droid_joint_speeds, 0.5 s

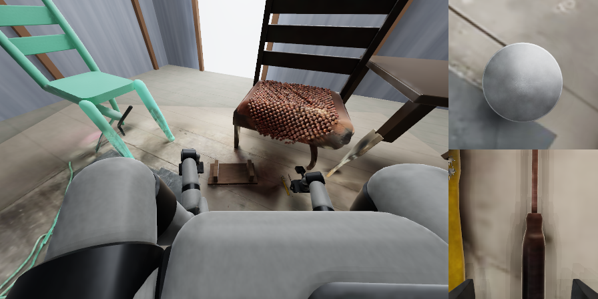R joints 10 12 18 -91 -22 56 -37, 452 -370 -49, 34 2 -94, 1 -100 -1, 50. L joints 4 -8 12 -96 -24 71 -16, 526 245 18, 35 5 -94, 14 -99 0, 88. Torso joints 46. Base. Camera 61 60 683, 70 0 -72, 0 -100 0

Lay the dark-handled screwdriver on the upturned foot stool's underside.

[-0.06, -0.04, 0.02, 0.18, 0.00, -0.12, 0.05, 0.44, 0.00, 0.00, 0.00, 0.00, 0.00, 0.00, 0.00, 0.02, 0.000, 0.000, 0.000, 0.000]
